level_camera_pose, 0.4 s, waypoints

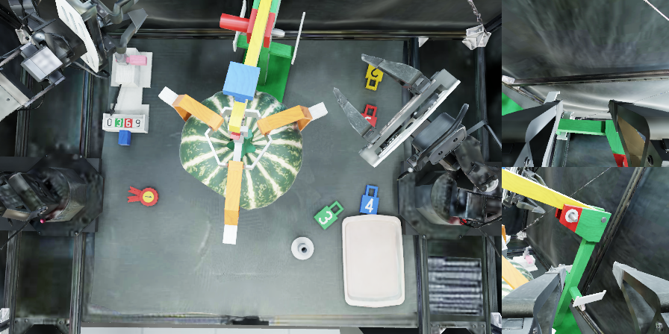R 145 452 167, -75 -1 66, 62 -34 70, 50. L -171 482 295, 62 27 73, 28 -95 10, 49. Camera 853, 0 100 9, 100 0 0
R536613292425499566562466570050 L457620324562527573528405510049

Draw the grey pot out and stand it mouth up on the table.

R552643307443502582560432543059 L451647332564526572561426472061
